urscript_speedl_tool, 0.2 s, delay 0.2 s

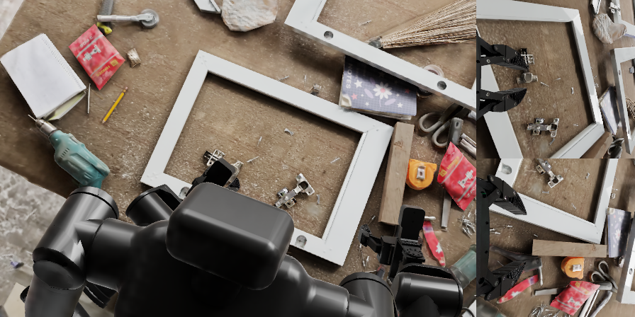R 373 1424 57, 4 92 40, 99 1 -13, 95. L -31 1433 196, 35 82 45, 77 2 -64, 39. Camera 1525, 0 99 17, 100 0 0

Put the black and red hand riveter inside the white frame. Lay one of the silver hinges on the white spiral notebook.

speedl(in_tool([-0.073, 0.116, 0.092, -0.03, -0.44, 0.04]), a=5) # right
rq_move(25) # right
speedl(in_tool([0.056, 0.232, 0.108, -0.23, -0.53, 0.40]), a=5) # left
rq_move(163) # left
